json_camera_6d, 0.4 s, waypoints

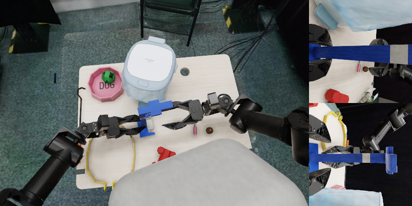R 33 62 803, -97 21 7, -18 -93 31, 56. L -53 92 867, 90 -8 43, 23 93 -30, 26. Camera 914, 0 -31 -95
{"right": {"position": [0.033, 0.062, 0.803], "rotation": [-0.135, -0.288, -0.948, -0.180, -0.934, 0.310], "gripper": 0.056}, "left": {"position": [-0.053, 0.092, 0.867], "rotation": [0.372, -0.369, -0.852, 0.227, 0.926, -0.302], "gripper": 0.026}}

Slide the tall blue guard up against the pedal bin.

{"right": {"position": [0.033, 0.062, 0.803], "rotation": [-0.137, -0.288, -0.948, -0.180, -0.934, 0.309], "gripper": 0.056}, "left": {"position": [-0.054, 0.086, 0.858], "rotation": [0.327, -0.463, -0.824, 0.492, 0.828, -0.270], "gripper": 0.000}}
